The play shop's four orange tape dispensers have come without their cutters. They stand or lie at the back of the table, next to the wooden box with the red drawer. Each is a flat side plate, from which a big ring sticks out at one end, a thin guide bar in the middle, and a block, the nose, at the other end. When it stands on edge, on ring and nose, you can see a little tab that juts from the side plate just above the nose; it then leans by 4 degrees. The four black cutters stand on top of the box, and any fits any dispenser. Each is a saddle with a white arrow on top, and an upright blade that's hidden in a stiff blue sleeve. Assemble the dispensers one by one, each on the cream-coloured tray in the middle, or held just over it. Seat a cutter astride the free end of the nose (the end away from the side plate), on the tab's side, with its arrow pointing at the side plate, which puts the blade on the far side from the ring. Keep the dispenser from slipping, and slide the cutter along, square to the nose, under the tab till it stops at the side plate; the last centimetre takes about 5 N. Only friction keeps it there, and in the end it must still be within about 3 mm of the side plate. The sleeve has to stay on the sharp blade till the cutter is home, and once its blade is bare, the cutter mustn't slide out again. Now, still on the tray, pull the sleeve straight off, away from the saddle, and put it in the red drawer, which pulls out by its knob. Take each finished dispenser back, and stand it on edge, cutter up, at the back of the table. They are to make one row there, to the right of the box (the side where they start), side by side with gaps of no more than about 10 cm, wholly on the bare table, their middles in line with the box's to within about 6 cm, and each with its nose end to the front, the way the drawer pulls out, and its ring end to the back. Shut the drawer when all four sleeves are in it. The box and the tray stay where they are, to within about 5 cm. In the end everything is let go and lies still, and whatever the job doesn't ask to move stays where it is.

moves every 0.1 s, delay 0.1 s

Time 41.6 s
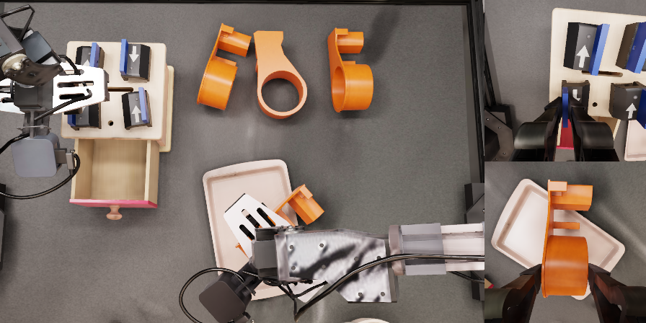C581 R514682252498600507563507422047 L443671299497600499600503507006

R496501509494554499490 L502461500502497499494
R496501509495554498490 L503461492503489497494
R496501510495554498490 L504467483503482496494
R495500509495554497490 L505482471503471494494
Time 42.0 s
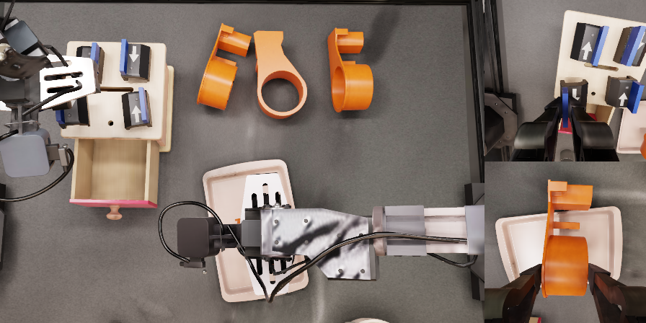C581 R514683254502600500499500400047 L442662297496600499598504518006

R495500509495554496490 L505492462504463493494
R496501509496553495490 L504502455502460492494
R496500509497553494490 L505506453501460491494
R496501509497552493490 L510510452498463492495
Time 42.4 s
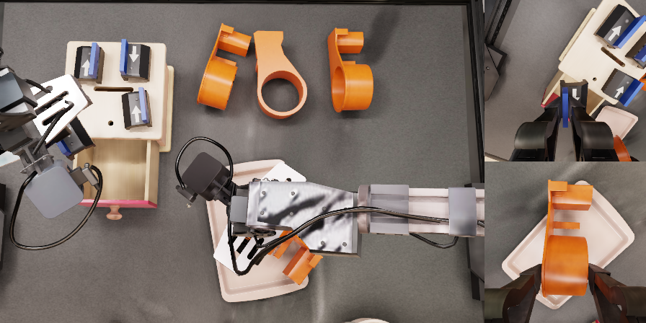C581 R513683255506600492435498424047 L443660283503600502579496562006

R496501509497552492490 L516511450497467492495
R496505509498545493490 L527513448496472495495
R496509509498539494490 L535514446495476497495
R498515507499526496490 L541517446495478499495
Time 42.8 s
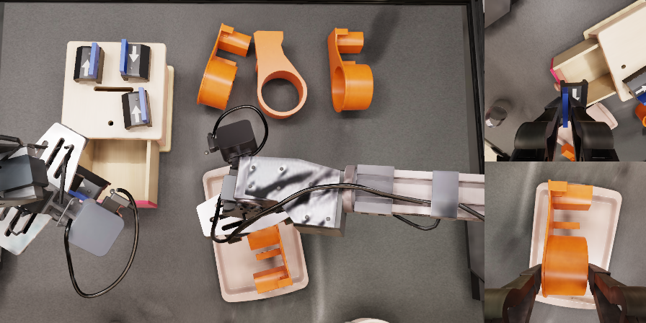C581 R512684257509598485403504475047 L449664264509600501545495589006

R498520506500516497490 L547516446496478499494
R500521504500508498490 L553516451497479499495
R502520504500504499490 L557516455498480500495
R503515504 L562518466499484500494
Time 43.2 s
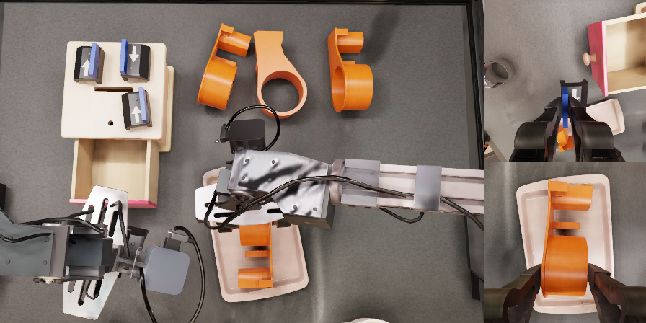C581 R510689257508598482400507493047 L464672246507600498516501599006

R504512504 L564519472499487500494
R505509504 L561520481500490499494
R505508503 L557520487500493497494
R505508503 L546518492500496497494
